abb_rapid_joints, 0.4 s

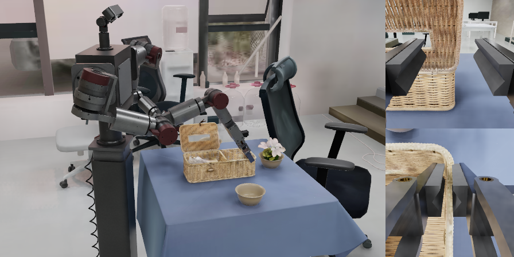R joints 161 -104 -85 -39 -8 77 5, 586 -43 93, 48 19 -85, 36 -93 -1, 7. L joints 101 88 -62 -85 54 -33 -49, 265 53 149, 35 -94 3, -94 -35 0, 48. Camera 517 -1773 857, -10 93 -34, 99 11 0
T_ROB_R: MoveAbsJ [161.3,-103.9,-85.5,-38.8,-7.5,77.0,4.8], vmax, fine, tool0;
T_ROB_R: g_MoveTo 6.8;
T_ROB_L: MoveAbsJ [101.3,88.1,-62.0,-84.5,53.6,-33.3,-49.1], vmax, fine, tool0;
T_ROB_L: g_MoveTo 48.4;

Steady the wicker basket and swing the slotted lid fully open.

T_ROB_R: MoveAbsJ [160.5,-104.1,-85.6,-43.8,-7.6,81.1,4.2], vmax, fine, tool0;
T_ROB_R: g_MoveTo 34.4;
T_ROB_L: MoveAbsJ [101.3,88.0,-62.0,-84.6,53.6,-33.3,-49.1], vmax, fine, tool0;
T_ROB_L: g_MoveTo 49.5;
